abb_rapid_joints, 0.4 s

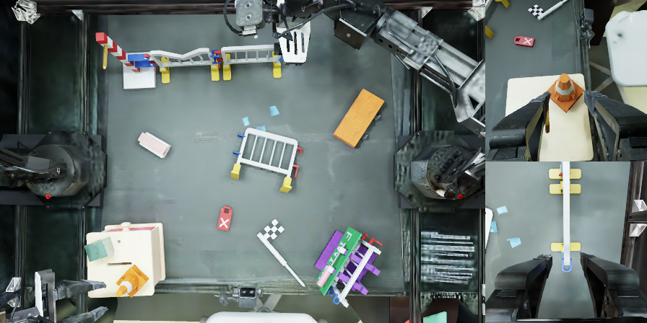R joints -39 18 -9 11 68 -44, 279 -63 157, 0 28 -96, 100 4 1, 32. L joints -87 -15 33 -128 -80 77, -251 289 214, 4 -77 -64, -100 -5 0, 35. Camera 8 -8 853, 2 3 -100, 0 -100 -3
T_ROB_R: MoveAbsJ [-39.2,18.4,-9.1,11.2,67.5,-43.6], vmax, fine, tool0;
T_ROB_R: g_MoveTo 32.4;
T_ROB_L: MoveAbsJ [-87.1,-15.1,32.6,-128.4,-79.8,76.6], vmax, fine, tool0;
T_ROB_L: g_MoveTo 35.2;

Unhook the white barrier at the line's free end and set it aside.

T_ROB_R: MoveAbsJ [-38.6,20.0,-7.7,11.4,65.2,-44.1], vmax, fine, tool0;
T_ROB_R: g_MoveTo 27.4;
T_ROB_L: g_MoveTo 36.2;
